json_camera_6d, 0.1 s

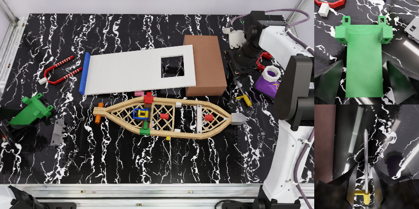R 284 -99 847, -10 26 96, 95 -26 17, 26. L -440 47 759, 66 -43 62, 71 63 -32, 75. Camera 724, 1 -45 -89
{"right": {"position": [0.284, -0.099, 0.847], "rotation": [-0.297, -0.930, 0.218, 0.949, -0.263, 0.173], "gripper": 0.026}, "left": {"position": [-0.440, 0.047, 0.759], "rotation": [0.256, -0.644, -0.721, 0.706, 0.634, -0.315], "gripper": 0.075}}

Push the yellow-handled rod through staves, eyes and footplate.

{"right": {"position": [0.286, -0.102, 0.845], "rotation": [-0.297, -0.932, 0.207, 0.950, -0.267, 0.162], "gripper": 0.025}, "left": {"position": [-0.440, 0.046, 0.759], "rotation": [0.256, -0.644, -0.721, 0.706, 0.634, -0.315], "gripper": 0.075}}
